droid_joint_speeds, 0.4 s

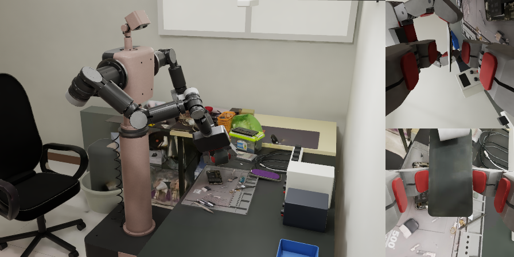R joints -41 98 -113 58 47 -82 97, 525 -88 106, 9 65 -76, 93 21 30, 44. L joints -101 -77 154 -87 -58 -1 153, 510 -53 135, 49 -86 -14, 28 31 -91, 49. Camera 945 -1681 868, -32 88 -34, 94 34 0

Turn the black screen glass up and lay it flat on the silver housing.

[0.00, 0.00, 0.00, 0.00, 0.00, 0.00, 0.00, 0.69, 0.29, 0.51, -0.13, -0.61, 0.03, 0.06, -0.02, 0.00]
